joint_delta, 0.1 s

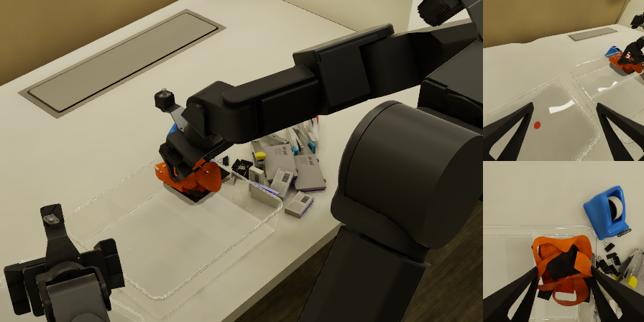R joints -59 -1 82 -72 -63 -70 63, 510 51 75, 35 0 -93, 1 -100 1, 73. L joints -4 -40 15 97 47 -31 -41, 422 380 147, 80 -37 -47, -42 -91 0, 99. Camera -284 756 949, 53 -56 -63, -73 -69 -1

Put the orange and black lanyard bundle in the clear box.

R512499494507500504491486
